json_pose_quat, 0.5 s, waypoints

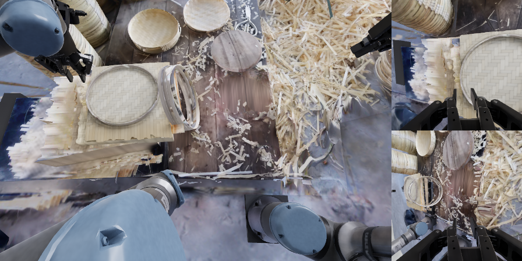R 462 -429 418, -8 60 -80, 10 -79 -60, 31. L 401 390 360, -7 22 -97, 12 -97 -22, 32. Camera 68 6 821, 34 3 -94, 3 -100 -2
{"right": {"position": [0.462, -0.429, 0.418], "rotation": [0.317, -0.946, -0.059, 0.021], "gripper": 0.031}, "left": {"position": [0.401, 0.390, 0.360], "rotation": [0.111, -0.991, -0.065, 0.027], "gripper": 0.032}}

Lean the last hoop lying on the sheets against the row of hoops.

{"right": {"gripper": 0.032}, "left": {"position": [0.398, 0.411, 0.311], "rotation": [0.037, -0.997, -0.065, 0.021]}}
